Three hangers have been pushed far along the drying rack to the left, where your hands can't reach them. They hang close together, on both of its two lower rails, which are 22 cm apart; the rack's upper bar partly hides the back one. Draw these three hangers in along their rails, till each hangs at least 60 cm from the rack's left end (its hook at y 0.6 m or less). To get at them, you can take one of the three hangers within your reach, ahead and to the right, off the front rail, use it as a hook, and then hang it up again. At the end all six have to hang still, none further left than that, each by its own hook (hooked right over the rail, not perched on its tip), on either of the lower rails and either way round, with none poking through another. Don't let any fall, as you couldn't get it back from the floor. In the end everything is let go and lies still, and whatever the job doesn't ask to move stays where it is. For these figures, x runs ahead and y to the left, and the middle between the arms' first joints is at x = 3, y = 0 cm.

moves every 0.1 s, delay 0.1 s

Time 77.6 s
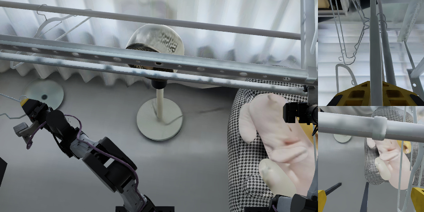C565 R612787380500588547600499500094 L382804395417499556500400498006

hold
hold
hold
hold
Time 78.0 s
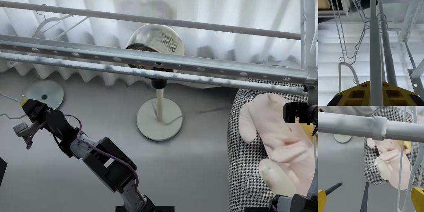C565 R612787380500588547600499500094 L382804395417499556500400499006

hold
hold
hold
hold
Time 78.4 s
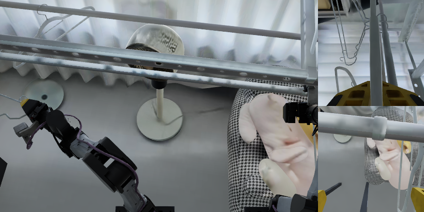C565 R612787380500588547600499500094 L382804395417499556500400499006

hold
hold
hold
hold
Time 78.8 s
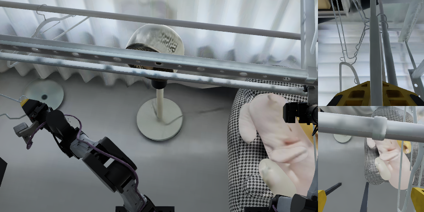C565 R612787380500588547600499500094 L382805395417499556500400499006

hold
hold
hold
hold
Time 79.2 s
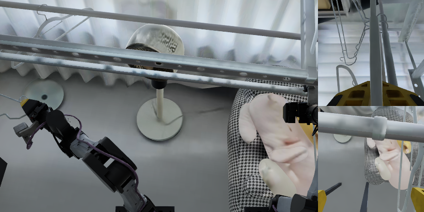C565 R612787380500588547600499500094 L382805395417499556500400499006

hold
hold
hold
hold
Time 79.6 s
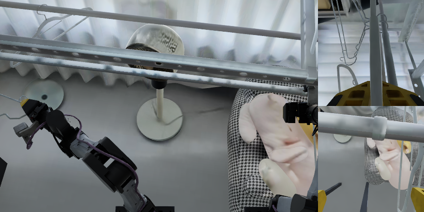C565 R612787380500588547600499500094 L382805395417499556500400499006

hold
hold
hold
hold
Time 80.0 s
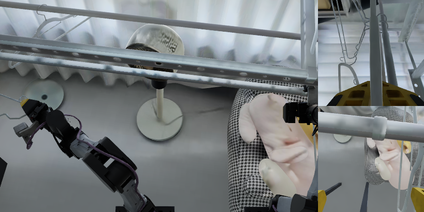C565 R612787380500588547600499500094 L382805395417499556500400499006

hold
hold
hold
hold
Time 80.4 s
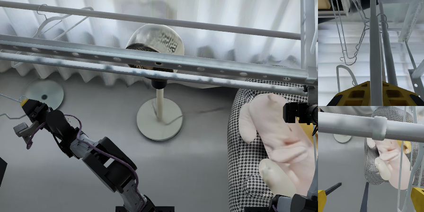C565 R612787380500588547600499500094 L382805395417499556500400499006

hold
hold
hold
hold
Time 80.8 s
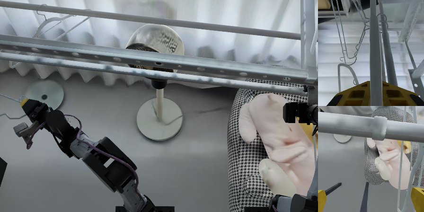C565 R612787380500588547600499500094 L382805395417499556500400499006

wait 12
L511498493499500502495
L522496486499499504495
L536497481498502505495
L546491482500505506495
L549484485502508508495
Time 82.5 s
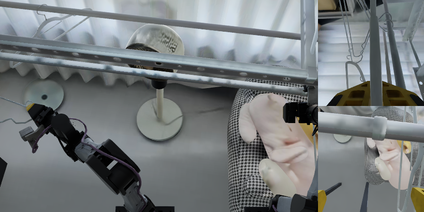C565 R612787380500588547600499500094 L388809391417503556499400503006

L550485491503512507495
L551491496504515506495
L539493500503514504495
L533495509503515503495
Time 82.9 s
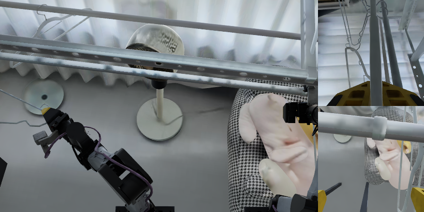C565 R612787380500588547600499500094 L403808389424499565503400502006

L529494516503517502495
L529497523502519501495
L527500527502521500495
L521503531501520498495
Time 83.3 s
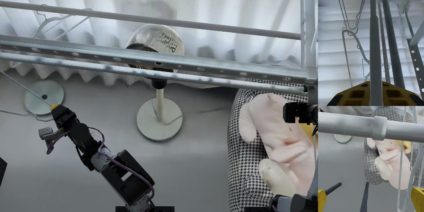C565 R612787380500588547600499500094 L408807394433498574504400501006

L515504535501520498495
L510501540501520498495
L507501541501520497495
L503502543500519497495
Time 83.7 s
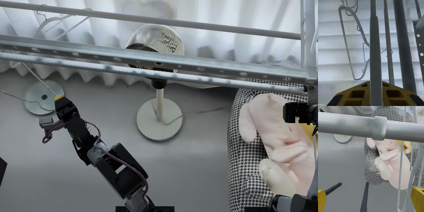C565 R612787380500588547600499500094 L410809404447500585502400501006

L500504543500518497495
L497507543500516497495
L494510542499515497495
L492511541499516497495
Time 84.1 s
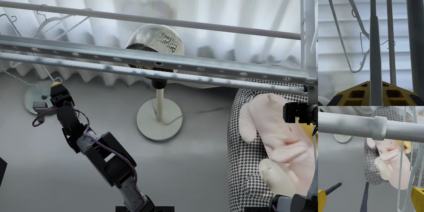C565 R612787380500588547600499500094 L406810418460499592501400500006

L491510540499517497495
L496506527500516499495
L503502514500516500495
L509500500500514500495
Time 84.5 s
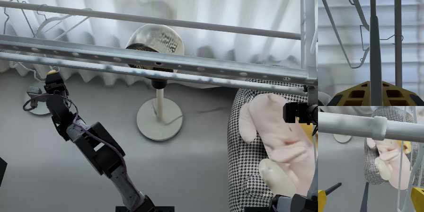C565 R612787380500588547600499500094 L403812430474499596501400499006

L511498495500512500495
L514499495500511500495
L517499496500511500495
L519498495500511500495
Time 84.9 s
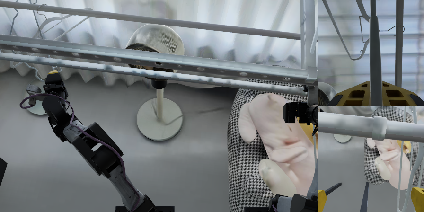C565 R612787380500588547600499500094 L404812430483499599501400499006

L521497495500511500495
L523497493500510500495
L526496491500509501495
L529494490501509501495
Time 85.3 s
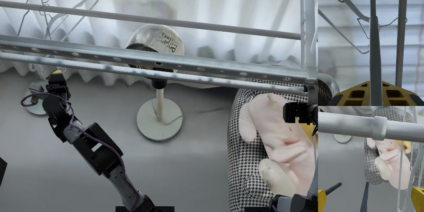C565 R612787380500588547600499500094 L409814430492500600500400500006

L531488490502509502495
L529483490503508503495
L529481492503508503495
L527482493503508503495
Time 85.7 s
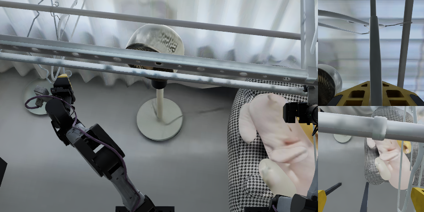C565 R612787380500588547600499500094 L413815428497502600498400502006

L524485494503507503495
L521488493502505502495
L521489493502505502495
L520488493502505502495
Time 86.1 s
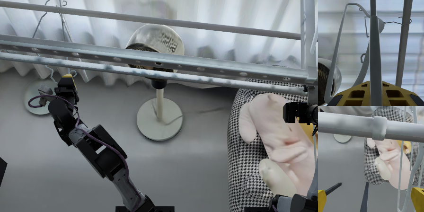C565 R612787380500588547600499500094 L418814428501502600498400502006

L518487494502504502495
L516489493502503502495
L514489494502502502495
L512490494502502502495
